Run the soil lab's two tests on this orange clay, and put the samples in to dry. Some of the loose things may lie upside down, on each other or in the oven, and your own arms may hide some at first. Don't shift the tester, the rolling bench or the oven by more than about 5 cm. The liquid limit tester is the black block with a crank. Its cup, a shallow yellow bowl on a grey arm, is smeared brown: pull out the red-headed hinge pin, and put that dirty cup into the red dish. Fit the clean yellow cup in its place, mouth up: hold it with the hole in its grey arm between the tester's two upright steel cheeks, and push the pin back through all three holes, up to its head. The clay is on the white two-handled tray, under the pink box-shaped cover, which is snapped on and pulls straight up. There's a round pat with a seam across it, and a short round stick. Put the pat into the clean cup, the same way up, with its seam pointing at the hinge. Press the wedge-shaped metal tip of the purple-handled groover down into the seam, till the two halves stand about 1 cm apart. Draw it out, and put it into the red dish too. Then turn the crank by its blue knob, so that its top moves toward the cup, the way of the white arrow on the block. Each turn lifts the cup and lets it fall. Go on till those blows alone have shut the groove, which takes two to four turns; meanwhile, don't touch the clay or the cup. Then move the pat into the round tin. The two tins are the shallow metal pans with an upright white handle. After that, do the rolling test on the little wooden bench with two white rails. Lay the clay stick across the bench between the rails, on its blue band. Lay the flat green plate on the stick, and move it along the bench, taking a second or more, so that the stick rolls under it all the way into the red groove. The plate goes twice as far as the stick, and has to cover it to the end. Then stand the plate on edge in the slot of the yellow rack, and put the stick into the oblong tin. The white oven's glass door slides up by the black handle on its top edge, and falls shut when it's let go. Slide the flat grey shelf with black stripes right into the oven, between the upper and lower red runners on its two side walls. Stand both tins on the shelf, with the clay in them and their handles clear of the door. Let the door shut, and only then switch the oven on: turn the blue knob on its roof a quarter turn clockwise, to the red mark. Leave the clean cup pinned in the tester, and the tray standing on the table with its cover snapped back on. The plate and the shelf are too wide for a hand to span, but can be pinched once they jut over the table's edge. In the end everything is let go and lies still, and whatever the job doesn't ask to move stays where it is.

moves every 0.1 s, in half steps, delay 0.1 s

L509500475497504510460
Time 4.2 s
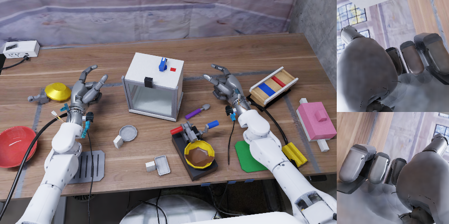C557 R539688417411493544463455418096e592658278 L439677407576478561450539577095e419657259

L515498451496506522460
L523498422492510533466
L528502407490512537484
L539500398489514543493
L548502393489516547500
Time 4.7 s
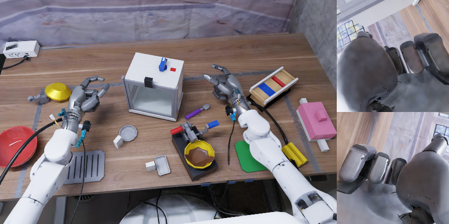C557 R539688417411493544463455418096e592658278 L444675393583499556447531579036e408652246

L557500398487518549500
L565500404487516549500
L574494411489516549500
L582494416489518549500
L587492425489518549500
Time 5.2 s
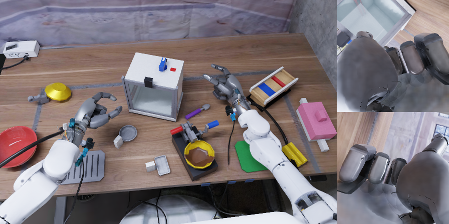C557 R539688417411493544463455418096e592658278 L459676371580541544446517582036e393638236

L592490434489518547500
L603482445491518545500
L610476454491518545500
L618472467494518540500
L619468479499522532500
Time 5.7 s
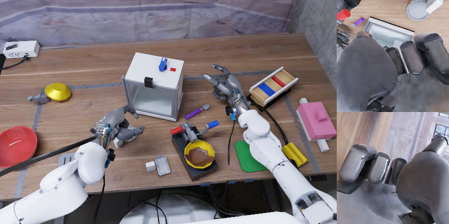C557 R539688417411493544463455418096e592658278 L479678355559576527452506587036e393637249

L581472493502518516500
L536478502504510504500
L503490506
hold
hold
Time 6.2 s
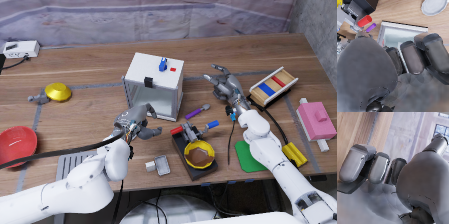C557 R539688417411493544463455418096e592658278 L492674354553582522459501591036e400639266

hold
L512514503
L522526504500500504500
L534540506497500506500
L540544506497498506500
L543548509500500504500
L530532503
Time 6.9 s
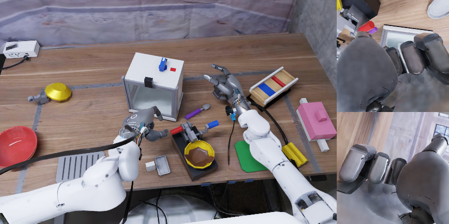C557 R539688417411493544463455418096e592658278 L497682355551583522460500592035e404643269

L514514500
hold
hold
hold
Le512520481
Le522538460
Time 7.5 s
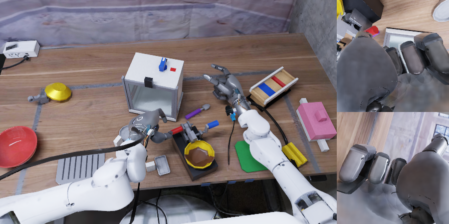C557 R539688417411493544463455418096e592658278 L499683357549584523460498592035e409647268

L505510489e530546447
L508516485494502497500e532546443
L505514487494500497500e535544441
L503512490e541542442
L505512490e542540442
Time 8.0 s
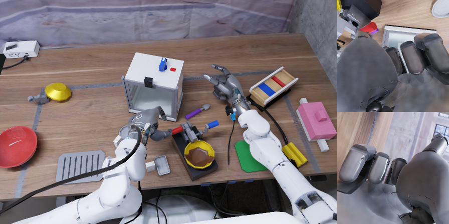C557 R539688417411493544463455418096e592658278 L499683357549584523460498592035e415655259

L503512492e545536440
L503510492e547532441
L501510494
L503508494
L500504498
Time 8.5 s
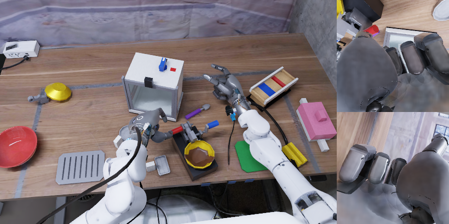C557 R539688417411493544463455418096e592658278 L500684356550584522460500592035e424662248

hold
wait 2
L510512501
L520524504500500504500
L528534503497500506500
L532532503497500506500
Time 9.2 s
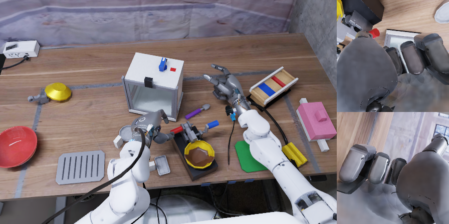C557 R539688417411493544463455418096e592658278 L502688356549585522460500591035e426663248

L528526505e541514496
L524522505498500502500e539514490
L512516499496498502464
L506506499498500500464
L504500500500500500489
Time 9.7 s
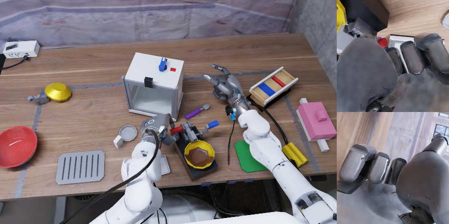C557 R539688417411493544463455418096e592658278 L507693357546586520459500591014e433665248

L502498500502500500489
L502500498500500500489
hold
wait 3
L490498495
L479500490
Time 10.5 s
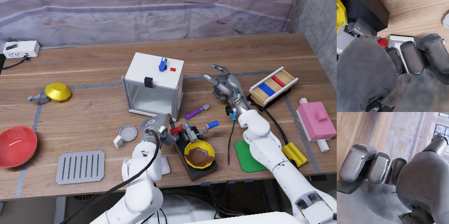C557 R539688417411493544463455418096e592658278 L507693357546586520459500591014e433665248

L466500484
L454500483
L448500482e467492454
L444500482e467490454
L461500490
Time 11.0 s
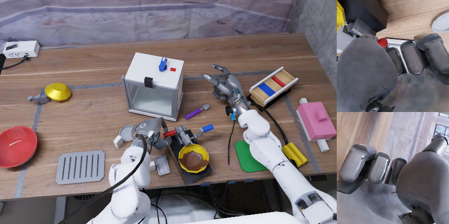C557 R539688417411493544463455418096e592658278 L499693353547586519460501592014e428664242

L478500498
L492498503
L492498503
L494498503
L494498503
L494498503
L494498503
L494498503
L494498503
L494500503
L496500504
L496500504
L496498504
L496498504
L496500504
L496500504
L496500504
L496498504
L498498504
R497492490509496493460 L498500504
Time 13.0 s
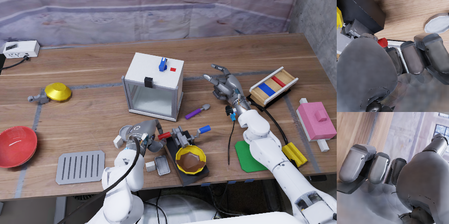C557 R539688417411493544463455418096e592658278 L496693351546586520459501591014e425663239

R494484479518494486460 L498500504
R494480467526492481464 L498498504
R492480459531490477484 L498498504
R491478455535488472494 L498500504
R491474453537486470500 L498500504
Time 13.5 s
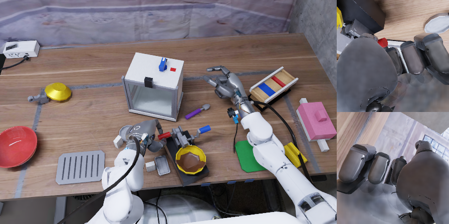C557 R537682410407498537464480409035e594657277 L496693351546586520459501591014e425663239

R493472453537486470500 L498500504
R493468455537486470500 L498498502
R491470455539486470500 L498498502
R491472457539486470500 L498500504
R493476457537484470500 L498500504
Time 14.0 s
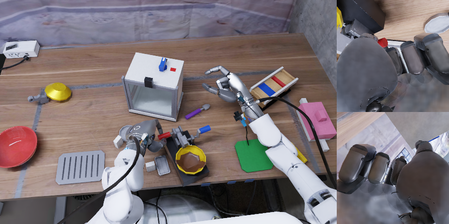C557 R534674398404512527476521405035e598655279 L496693351546586520459501591014e425663239

R495474457537484470500 L498500502
R495476457539484470500 L498500502
R495476457539484470500 L498500504
R496478459537484470500 L498500504
R494476459537482470500 L498498502
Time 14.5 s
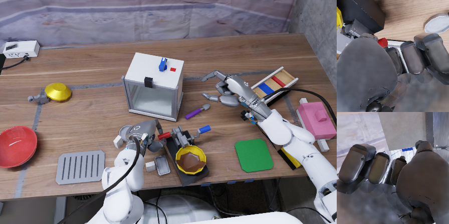C557 R531670385407531519501555416035e603649284 L496693351546586520459501591014e425663239

R492476459537480470500 L498498502
R492476459539482470500 L498500504
R491478457539482470500 L498500504
R489482453537480470500e543464495 L498500502
R489488453535480470500e545460493 L498498502
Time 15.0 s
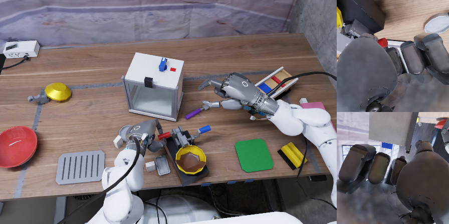C557 R529666374415550518531575441035e610643284 L496693351546586520459501591014e425663239

R487492450536480468500 L498498504
R486492448536480468500 L498500504
R488492448536480468500
R487494450536480468500
R487496450536480468500
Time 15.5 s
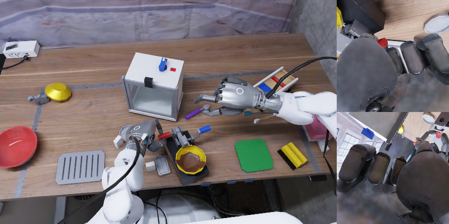C557 R526665362429566523561575473035e620635281 L496693351546586520459501591014e425663239

R488500448536480468500
R488502446536480466500
R488506446534480463500
R486508446534480463500
R486512448534482465500
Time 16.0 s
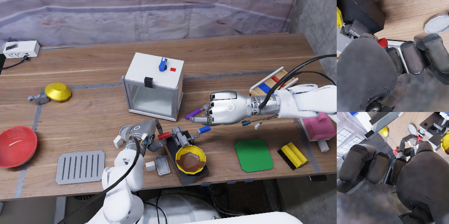C557 R523667350446577534583555506035e626626277 L496693351546586520459501591014e425663239

R486514446532482465500
R486516446532482463500
R486516446532480463500
R486518448530482465500
R485518454530484467500e493508511
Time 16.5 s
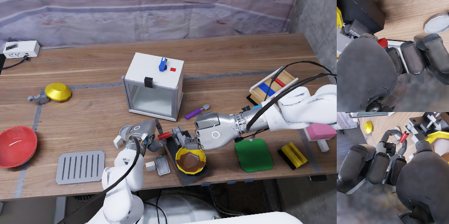C557 R521671338466579550593521530035e630621276 L496693351546586520459501591014e425663239

R485522468523486476500e486520517
R482524484516488484500
R490516497507496491500
R492504497
hold
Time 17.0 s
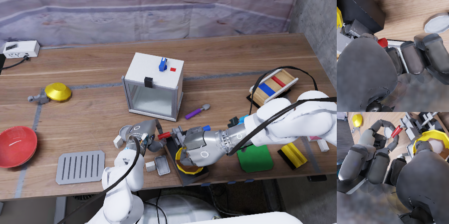C557 R518676333474577559592500539035e627624279 L496693351546586520459501591014e425663239

hold
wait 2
R495514510 L500498496
R492526521 L501496492
R487540527 L503496492
R484546533 L505498494
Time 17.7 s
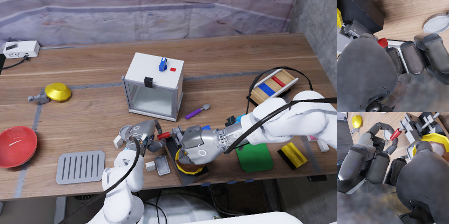C557 R517680336475576559592500539035e625626281 L495693351546587520459500591014e425663239

R485544531e484512520 L506498497
R485540529e486506519 L506498497
R489534523 L506498497
R490528519 L506498497
R493512509500500500464 L506498497
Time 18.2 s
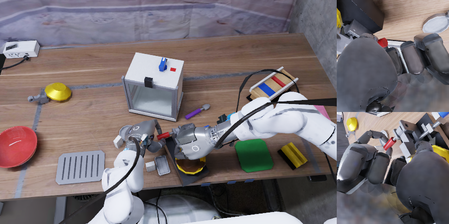C557 R514690344475577559592500539035e621630285 L495693351545587521458500591014e425663239

R498504504500500500464 L506498497
R498498500500500500492 L504498496
R500498500500500500492 L504498496
R500498502500500502492 L504498498
L504498498
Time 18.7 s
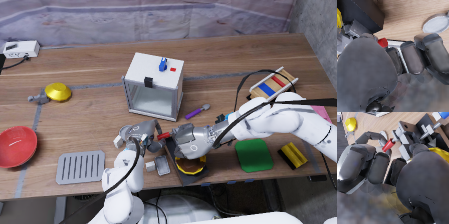C557 R514691344475577559592500539012e621630285 L495693351546587520458500591014e425663239

L504498498
L504500498
L504500498
L504500498
L504500498
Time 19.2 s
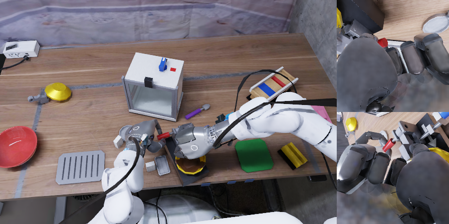C557 R514691344474577559592500540012e621630285 L495693351546587520458500591014e425663239

L504500498
hold
R506500503 L508500501
R511500507 L513500505
R517500512 L521500508
R519500514 L521500510
R515500510 L515500508
R513500509 L511500507
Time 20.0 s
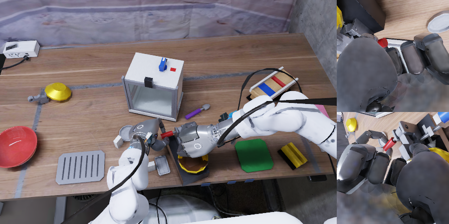C557 R516691345474577558592501540012e622629284 L499693352546587520459500591014e428664241

R515500512 L511500507
R517500514 L513500507
R517500514 L513502509e518506502
R519500514 L513502509e520506500
R513500511 L508502505
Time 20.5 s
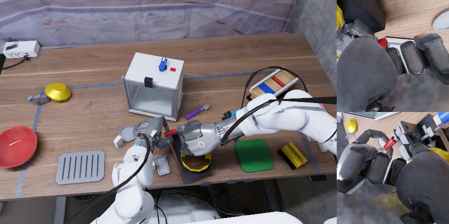C557 R519691347473577558592502540012e623627284 L502693354546587520459500591014e430665243

R507500509
R505500507
R505500507
R505500507
R505500507
R505500507
R505500507
R503500506
R503500506 L492502499502504498490
R503500506 L488502497502508496490
R503500506 L484502496500508496490
